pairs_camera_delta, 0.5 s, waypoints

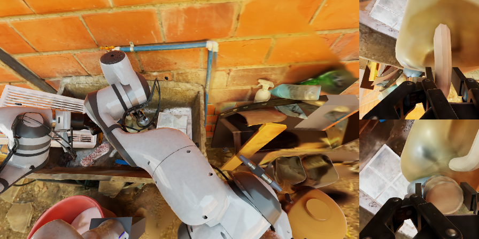R -206 -20 736, -6 45 89, -64 -70 31, 57. L -324 12 727, 67 4 74, -51 -70 50, 33. Camera 950, 5 -46 -89

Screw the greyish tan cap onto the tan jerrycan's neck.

R: position x=+1 y=-9 z=-19 rotation rx=+0.1 ry=-0.4 rz=-0.3 grip=+2 | L: position x=-7 y=-1 z=-18 rotation rx=+0.2 ry=+1.0 rz=+0.5 grip=+22
